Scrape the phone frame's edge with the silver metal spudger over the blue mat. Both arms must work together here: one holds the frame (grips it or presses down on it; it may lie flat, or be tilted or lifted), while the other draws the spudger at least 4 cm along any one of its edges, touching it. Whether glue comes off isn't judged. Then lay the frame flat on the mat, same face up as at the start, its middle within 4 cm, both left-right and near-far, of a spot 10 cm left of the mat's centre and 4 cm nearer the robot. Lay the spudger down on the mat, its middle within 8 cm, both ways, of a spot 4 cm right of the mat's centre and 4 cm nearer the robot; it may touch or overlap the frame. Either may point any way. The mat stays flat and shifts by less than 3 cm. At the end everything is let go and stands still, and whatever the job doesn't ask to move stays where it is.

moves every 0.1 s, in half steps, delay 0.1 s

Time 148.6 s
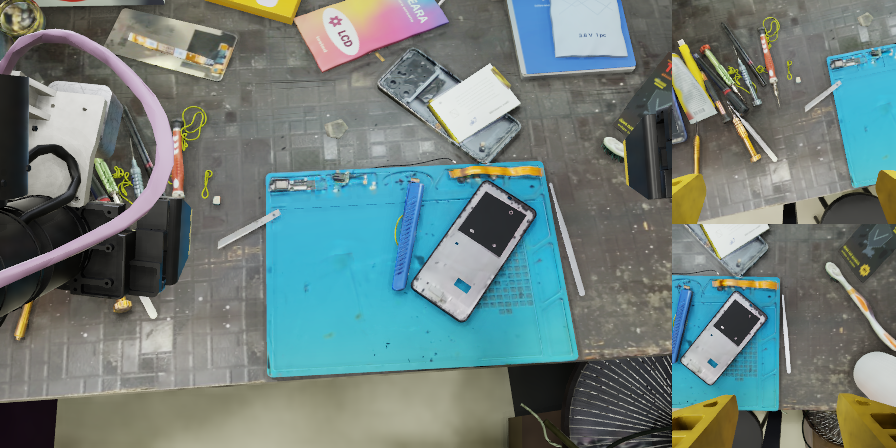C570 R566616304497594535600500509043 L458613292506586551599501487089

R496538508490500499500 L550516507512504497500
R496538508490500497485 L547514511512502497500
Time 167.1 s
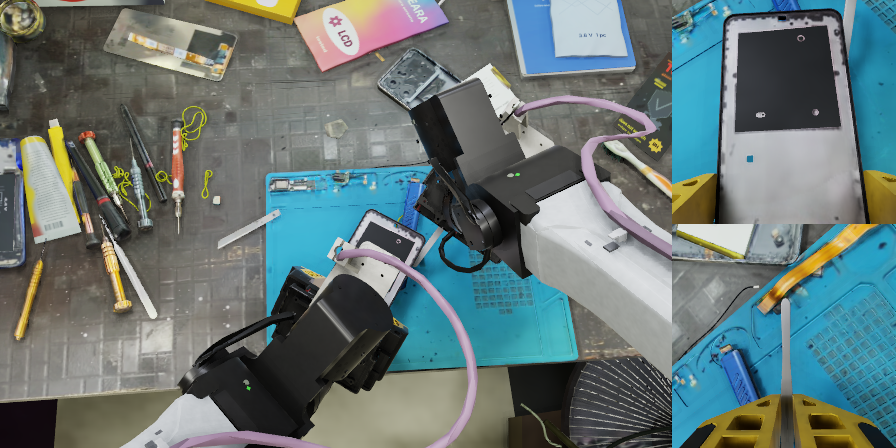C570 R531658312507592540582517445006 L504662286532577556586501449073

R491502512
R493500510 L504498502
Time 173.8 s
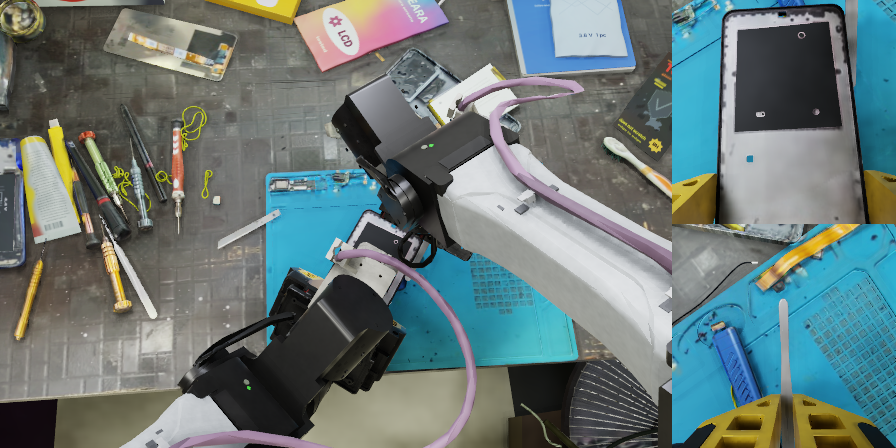C570 R526658309525592531586494448006 L503663286531577556586502450073

R485494473501502510495 L506494500
R484494471502500508495 L506494500
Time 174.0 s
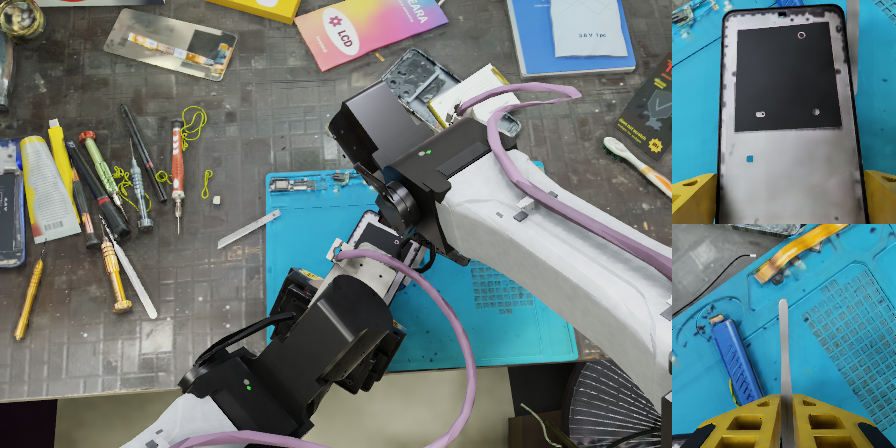C570 R526658308525592531585494448006 L503663286531577556586501449073

R485494475502500508495 L504494502
R485494475502500508495 L504496502
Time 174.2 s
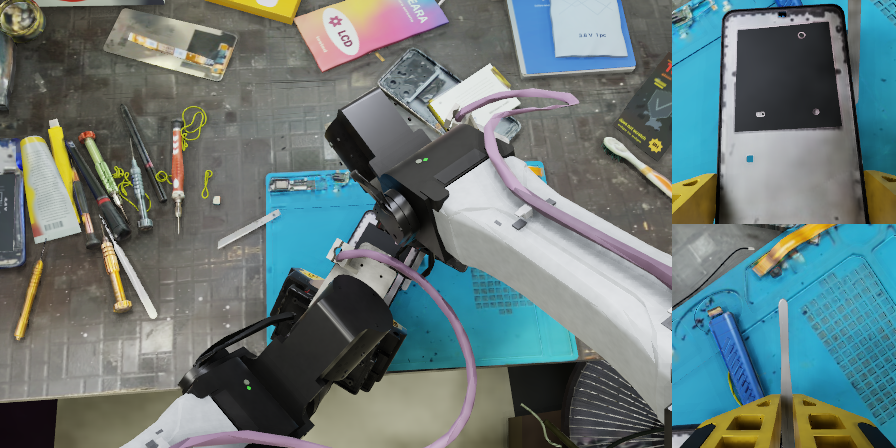C570 R525658306525592531585494448006 L503662286531577556586501449073

R483494475501500510495 L504496502
R485494477501500510495 L504496502
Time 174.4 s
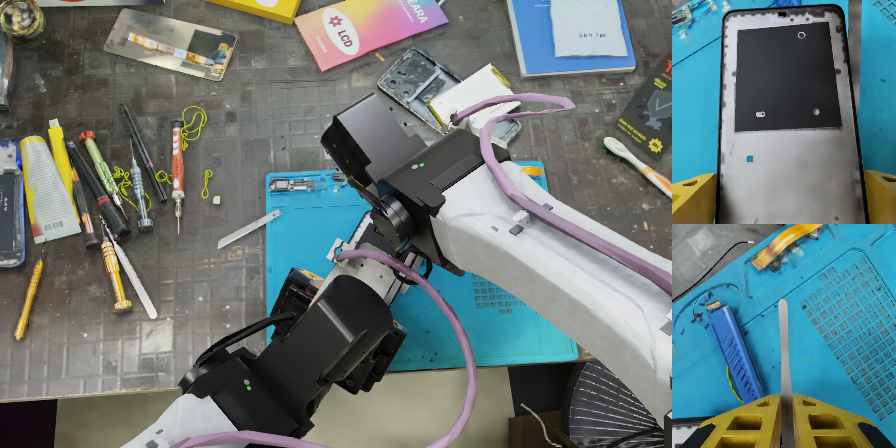C570 R525658306525592531585494448006 L504662286532577556586501449073

R487494481501500510495 L502496502
R489496485501500510495
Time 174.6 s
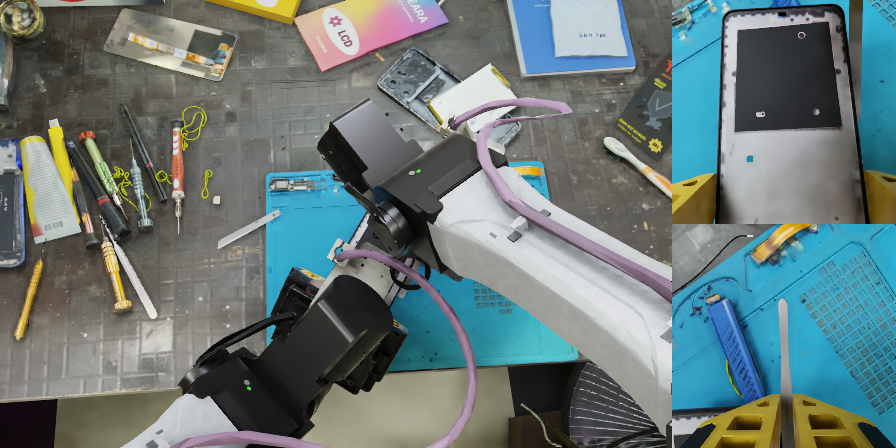C570 R525658305525592531585494448006 L504662286532577556586501449073

R489496487502500508495
R489496487502500508495
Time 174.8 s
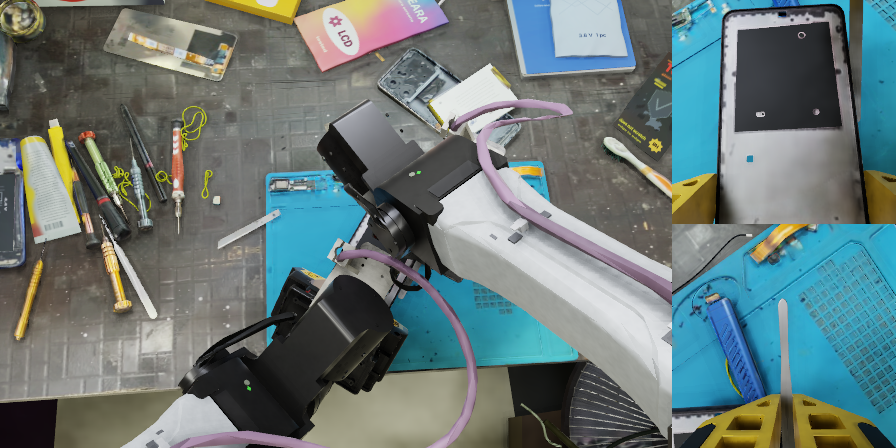C570 R524658304525592531585494448006 L504662286532576556586501449073

R490496491500500508495
R492496496500500508495
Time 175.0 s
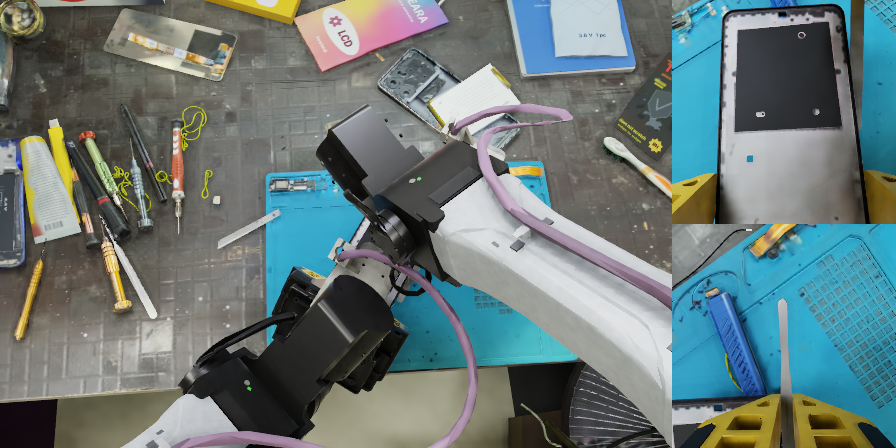C570 R524658303524592531585496448006 L504662287532576556586501449073

R494498500
R494500500
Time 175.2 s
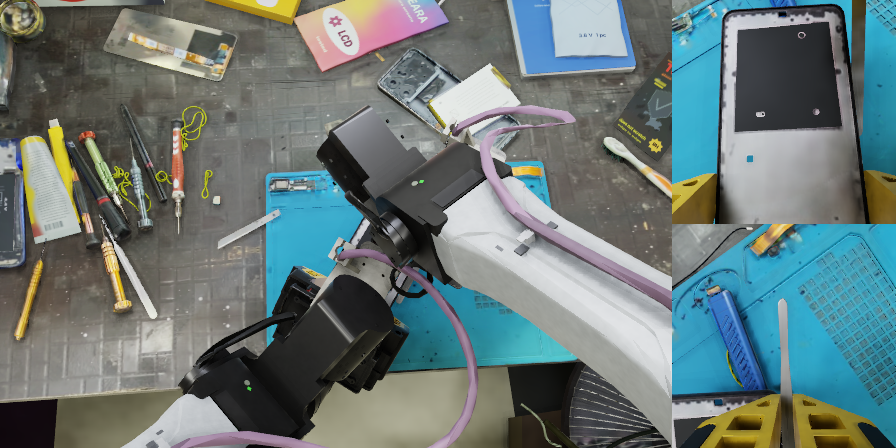C570 R524658303523592531585496448006 L504662287532576556586501449073

R496500502
R496500502
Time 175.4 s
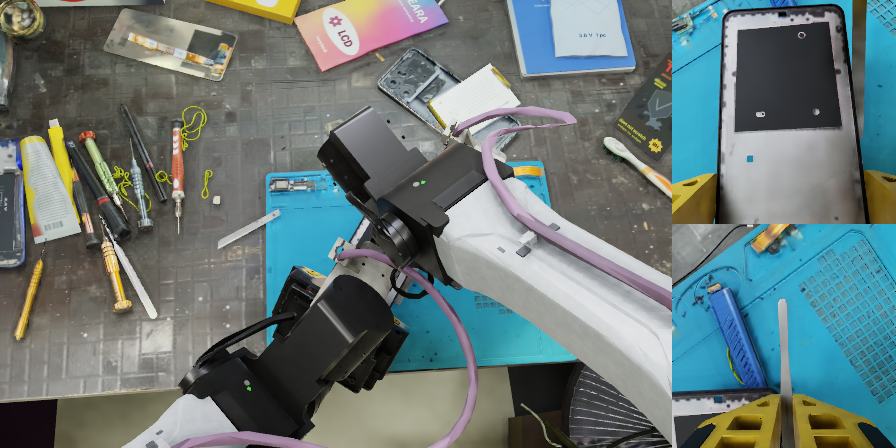C570 R524658303522592531585497448006 L504662287532576557586501449073

R498500502
hold
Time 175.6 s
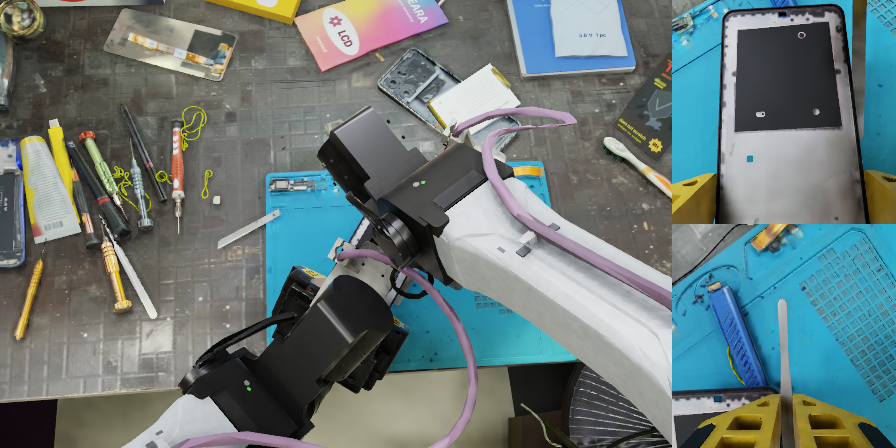C570 R524658303522593531585497448006 L504662287532576557586501449073

hold
R498500504
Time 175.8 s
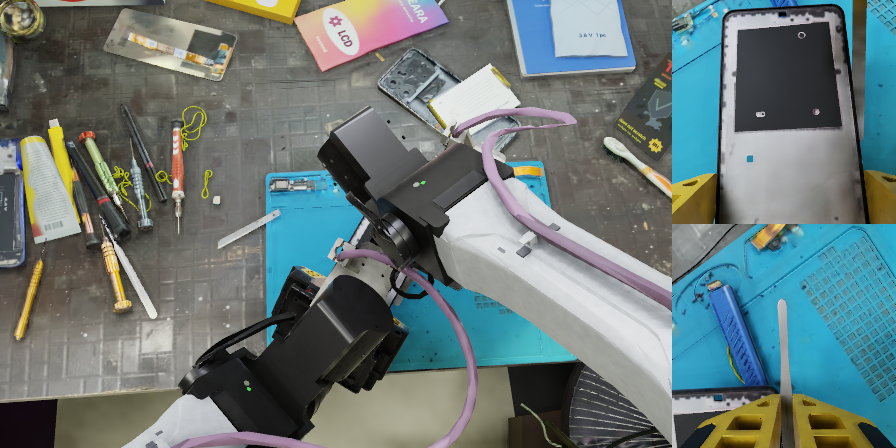C570 R523658303522593530585497448006 L504662287532576557586501449073

R500500504
R500500504
R500500504
R500498504
R500498504
R500498504
R500498504
R500498504
R500498504
R500498504
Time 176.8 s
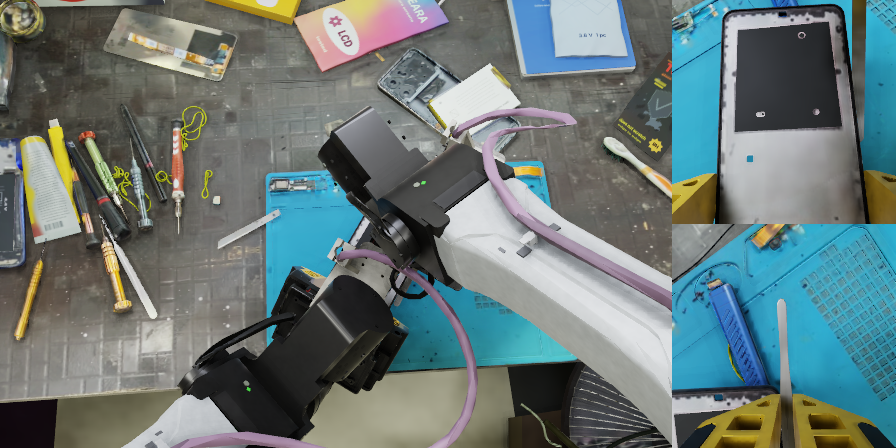C570 R523658303521593530585497448006 L504662287532576556586502449073

R500498504
R512496497 L496500500498496500490
R523494489 L490500499498492500490
R535496480 L480500501496486500490
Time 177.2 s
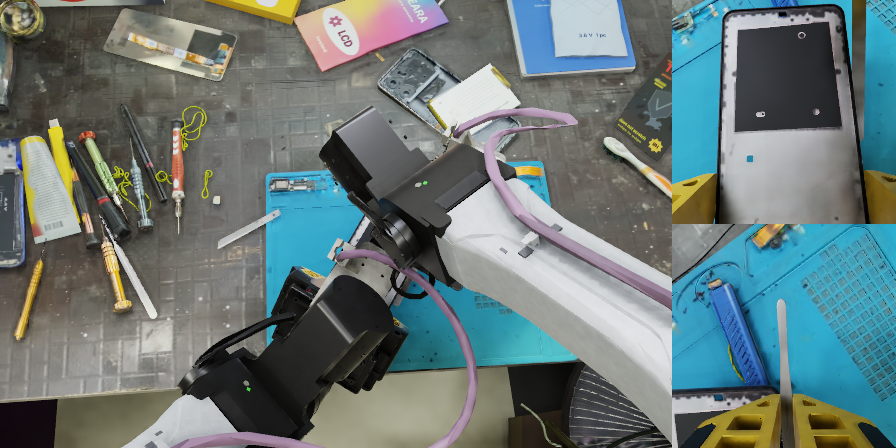C570 R523657303520593532586500448006 L504662287532576557586501449073

R546498470 L470504500496480502490
R554514463482500499495 L460508502494474504490
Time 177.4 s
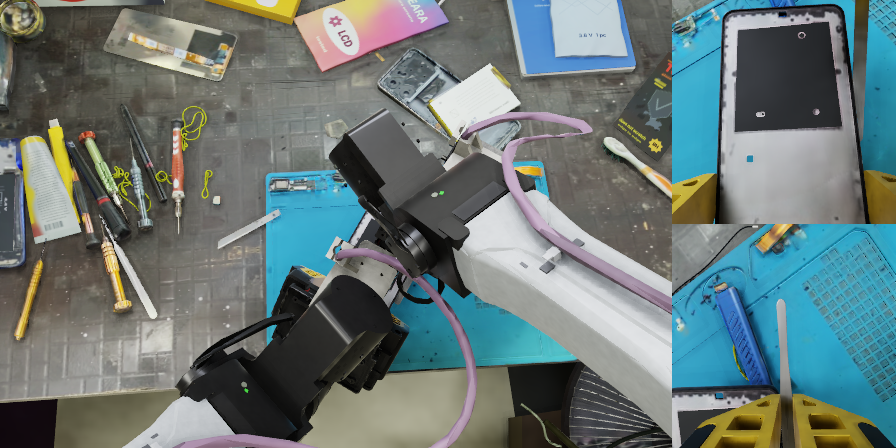C570 R524656303516592535585505448006 L504660286534575557587499450073

R561530453464500502495 L450514503494470508490
R563548445450500503495 L442522507495466512490
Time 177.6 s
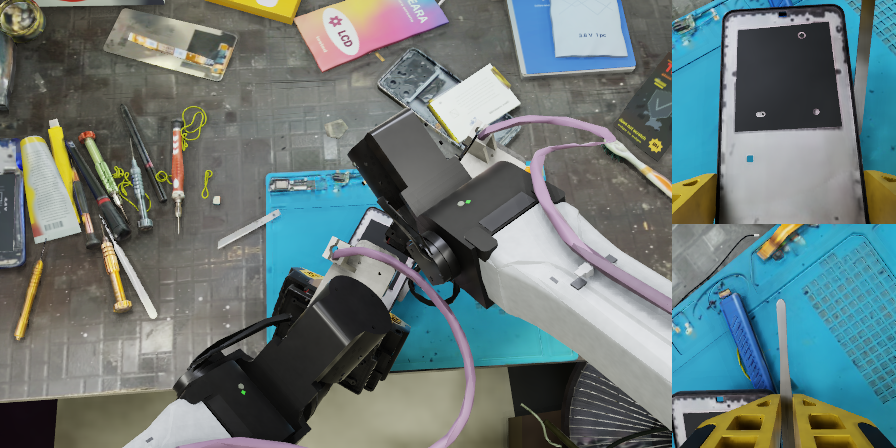C570 R526655304511593535584510446006 L504660286534576556588496452073

R560562433442496507495 L437526509495462514490
R552570425438494507495 L437538511497462514490
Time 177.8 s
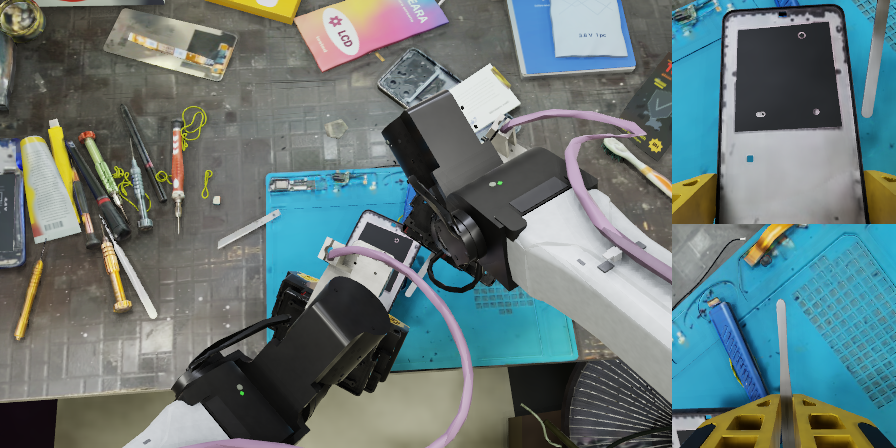C570 R529656304505596529582512444006 L503661285533576556589494455073

R544576420436492504495 L441544511499466516490
R539572420440490501495 L445548511499470516490
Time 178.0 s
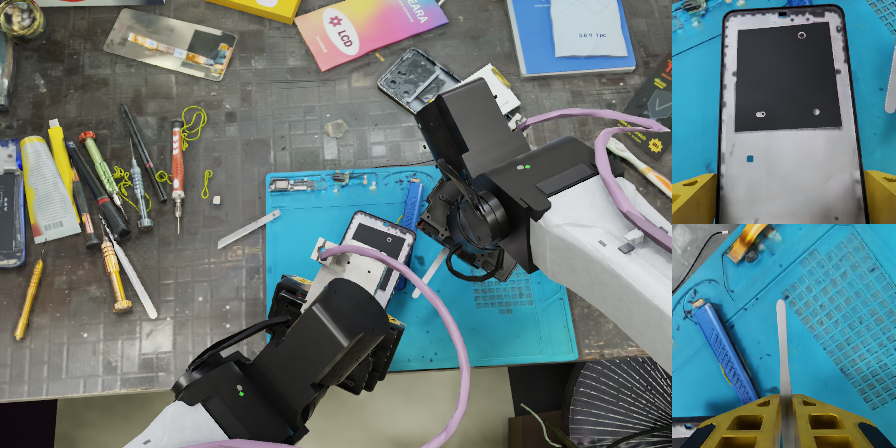C570 R531659304500598521581513443006 L502662285530577556591494459073

R532564422450490495495 L451540513501474516490
R530554426460490492495 L457530516505476514490
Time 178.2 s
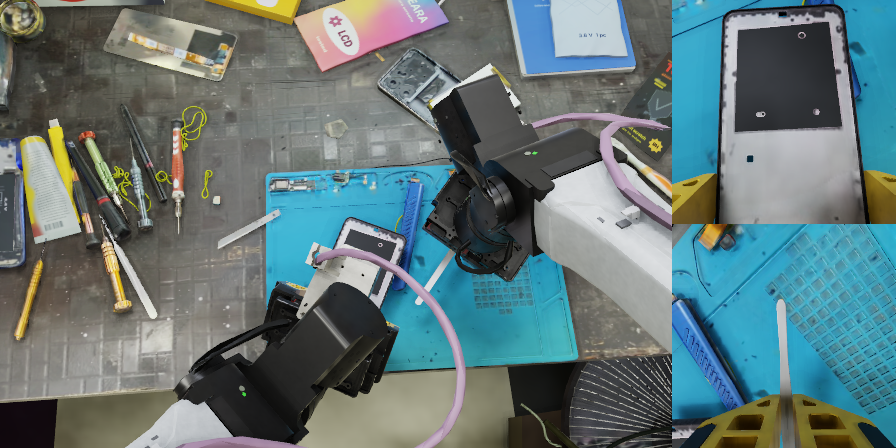C570 R532663302496599515581512443006 L501665285528579555592494461073

R530550430465492488495 L459524516505478512490
R534548436469494486495 L459524516505480514490
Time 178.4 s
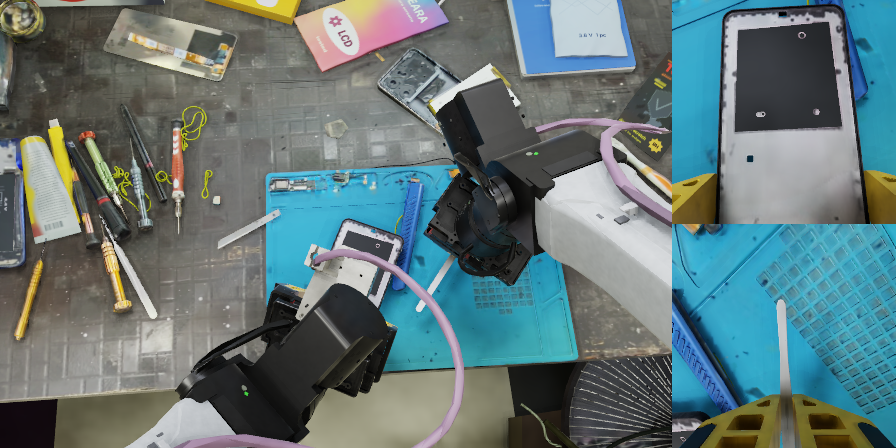C570 R531664301494599513582512444006 L501666285528578556593494463073

R535548440469496484495 L459526516505480514490
R535548440471496482495 L459526516505480514490
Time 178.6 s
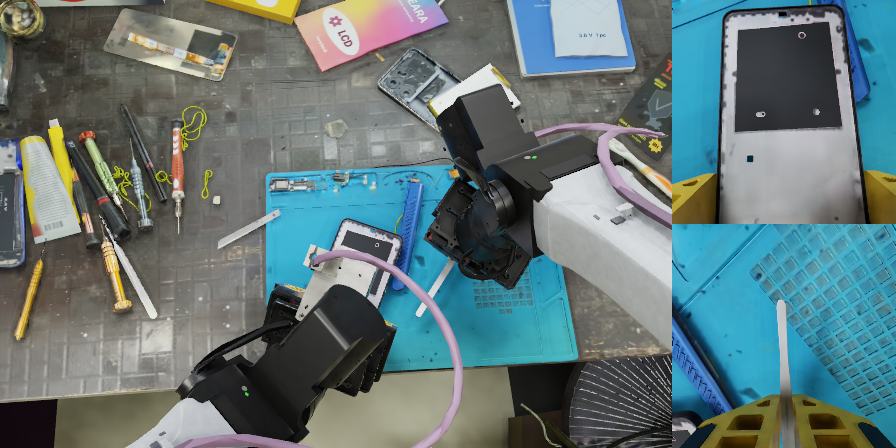C570 R531665301494599512582512444006 L501666285528578556593494463073

R535546440471496482495 L457526514505482514490
R535542440471496482495 L457522514505482514490
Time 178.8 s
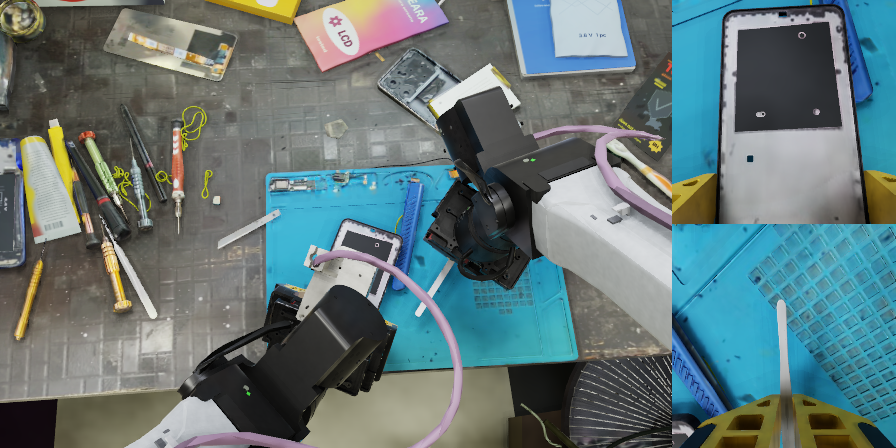C570 R531667301494599512582512444006 L501667285528578556593494463073

R535536440471496482495 L459518514503482516490
R535532442471496482495 L459516514503482516490
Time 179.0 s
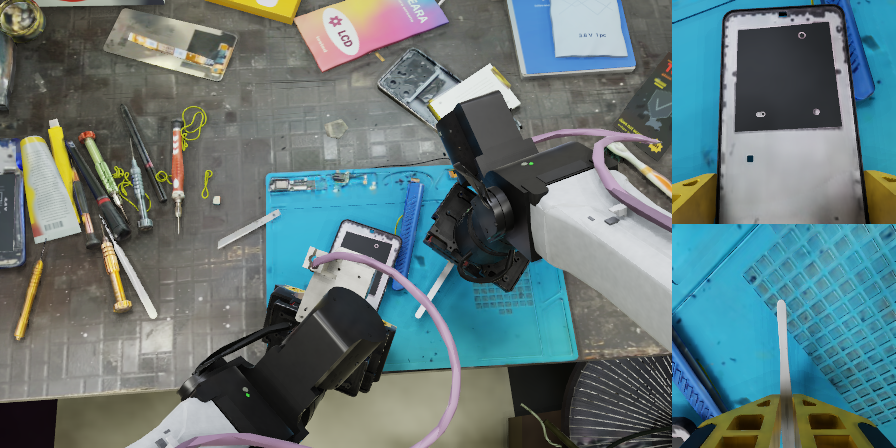C570 R531667301494599513582512444006 L501667285528578556593494463073

R535532440469496482495 L459518514503482516490
R536532438469496482495 L459516514503482516490
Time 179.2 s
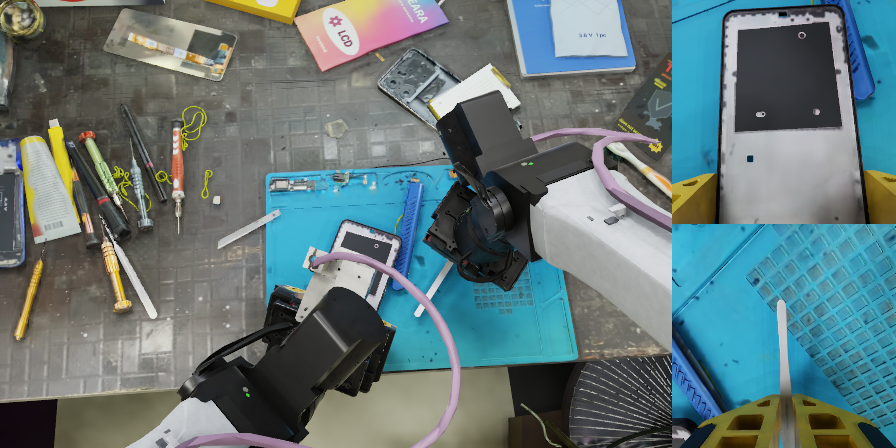C570 R531667301494599513582513444006 L500668285527578556593494463073

R536532438469496482495 L463514512503484514490
R533526442471496484495 L471508508503488510490
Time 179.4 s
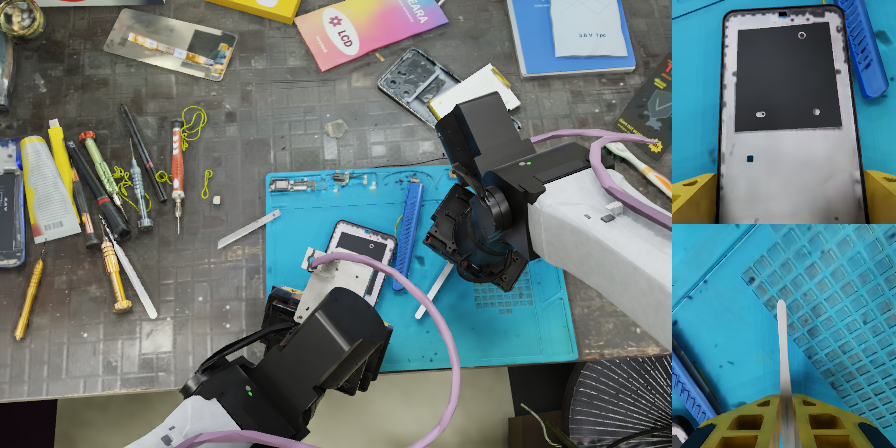C570 R532669299495599510583510444006 L499669286524579557594497466073

R529514450477498487495 L478504507504490508490
R522506463483498489495 L484504503502494506490
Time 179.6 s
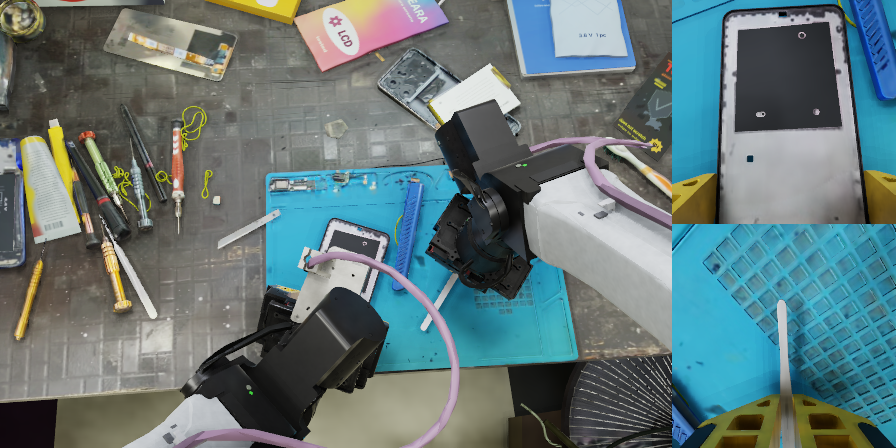C570 R534671297497600505583505445006 L497669286521578559595499468073

R516502473488500491495 L488504499
R511500481492500494495 L494504500
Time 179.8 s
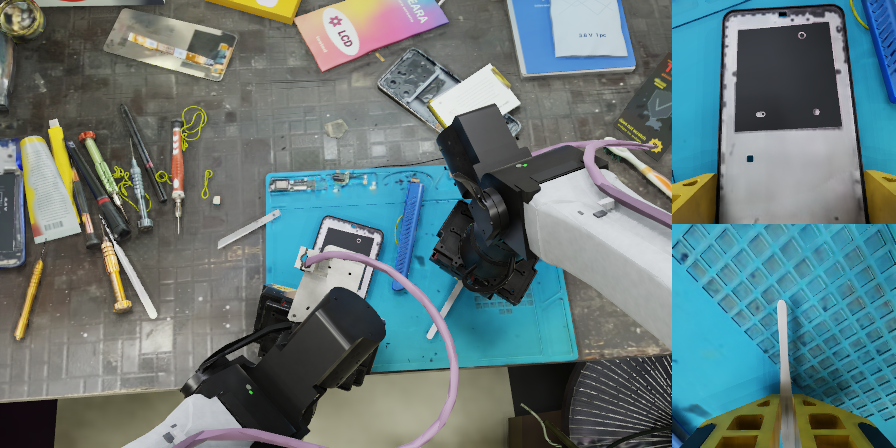C570 R535671295499600502584501445006 L496669287519578560595500470073

R507500488 L498504498
R502500494
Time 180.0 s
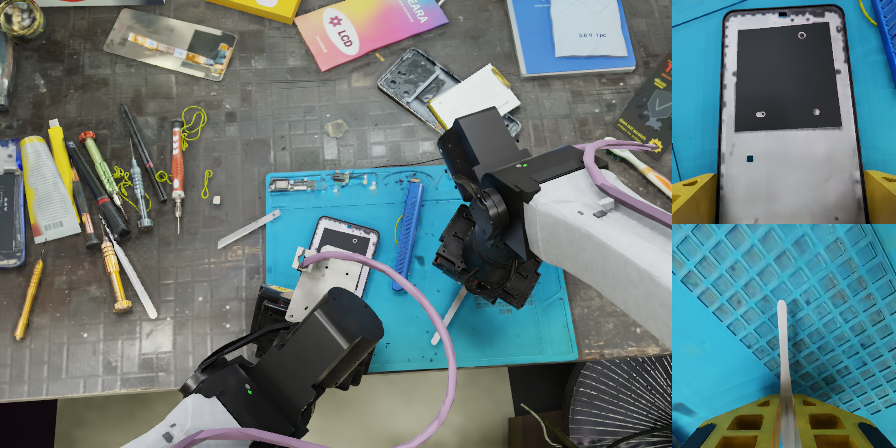C570 R536671293501600500584499445006 L496669287518578559595501470073

hold
hold
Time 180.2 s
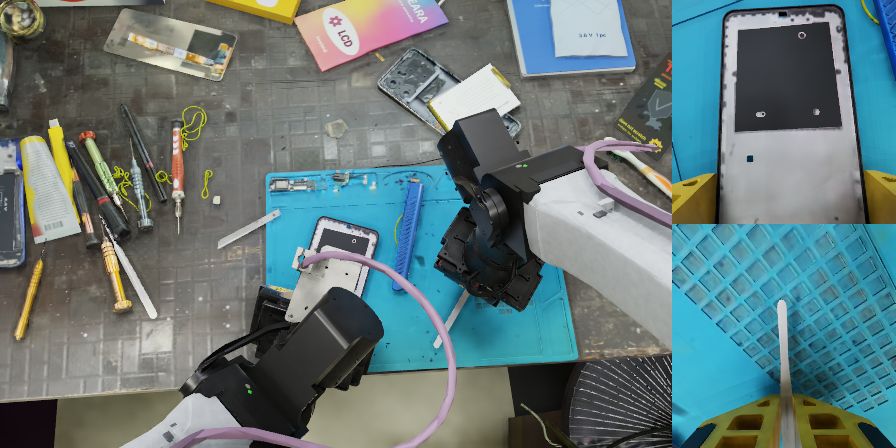C570 R536671293502600499584498445006 L496669287518579559595501470073

hold
hold
R498500502500500502525 L502500498500500500523
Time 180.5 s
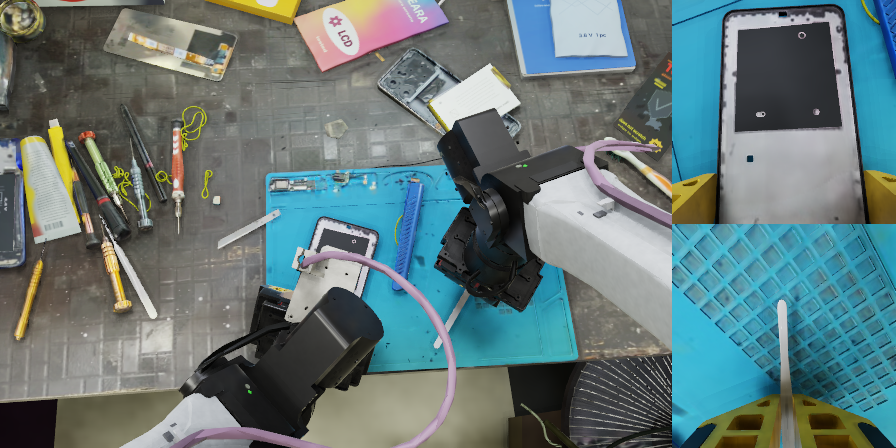C570 R536671293502600499584498445006 L496669286518579559595501470073

R498500502500500502525 L502500500500500500523
R498500502500500502519 L502500500500500500520
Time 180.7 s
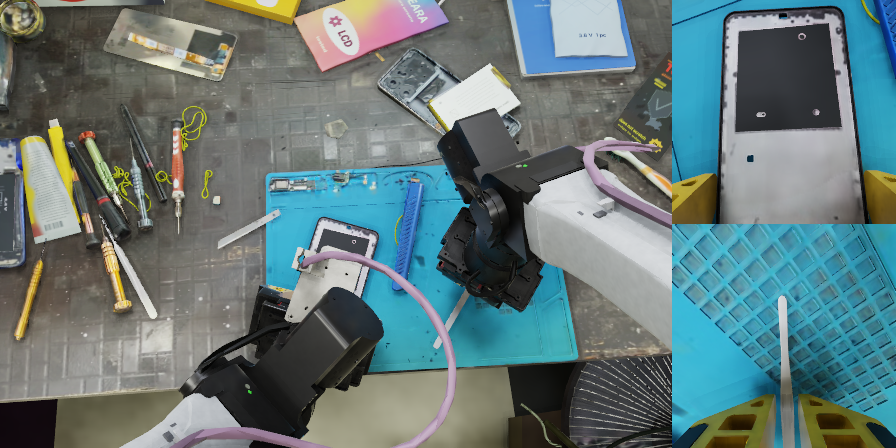C570 R536671293502600499584498445029 L496669286518579559595501470094

hold
hold
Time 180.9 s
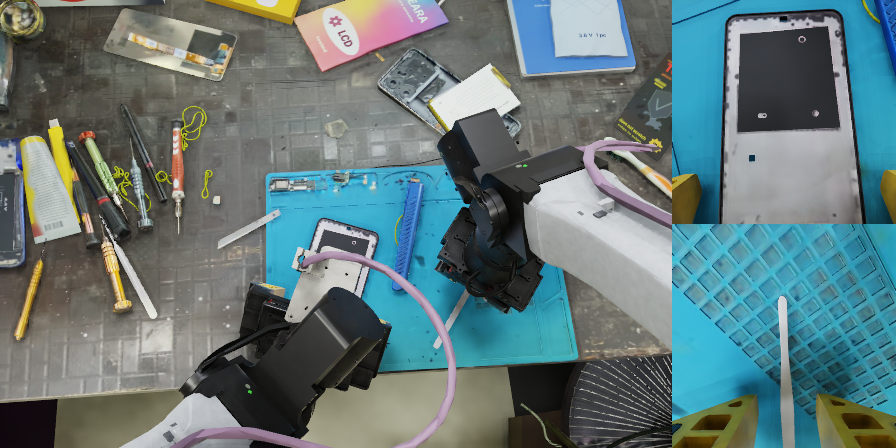C570 R536671293502600499584498445030 L496669286518579559595501470094

hold
R498482502 L498480496
R498464502 L494462492
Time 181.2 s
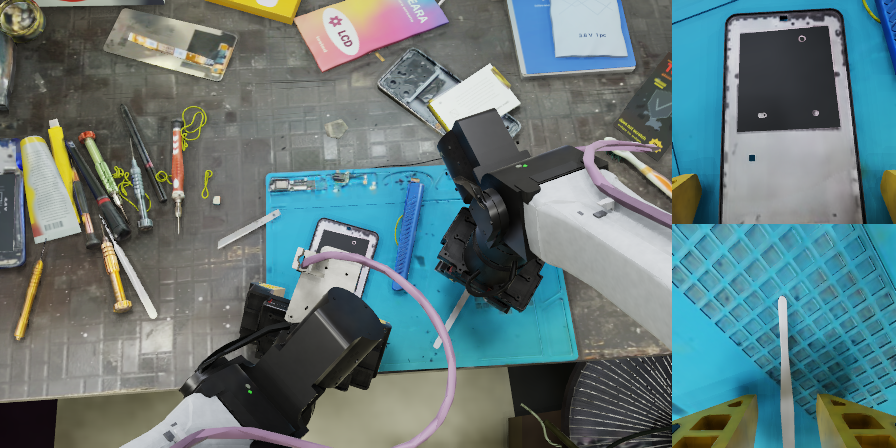C570 R536671293502600499584498445030 L495670286517579559595501470094

R498426502502500502530 L491424483
R496392508504500502530 L489392481
